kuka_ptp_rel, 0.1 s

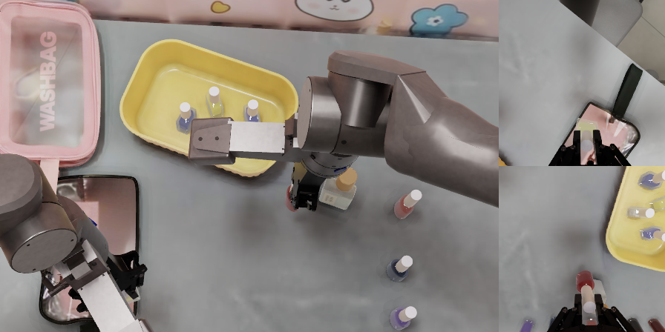R joints 116 14 -125 -95 76 49 33, 380 -8 150, 0 10 -99, 100 0 1, 16. L joints -118 69 127 -133 -14 5 -73, 221 193 139, -17 -14 -97, -65 76 0, 15. Camera 147 30 966, 30 3 -95, 10 -99 0

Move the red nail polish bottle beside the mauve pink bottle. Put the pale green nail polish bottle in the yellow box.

R: PTP_REL {A1 0.11, A2 -0.07, A3 -0.13, A4 0.00, A5 0.14, A6 -0.12, A7 -0.05}
R: GRIP(5.5)
L: PTP_REL {A1 0.03, A2 0.01, A3 0.03, A4 0.01, A5 0.05, A6 -0.02, A7 0.02}
L: GRIP(5.8)
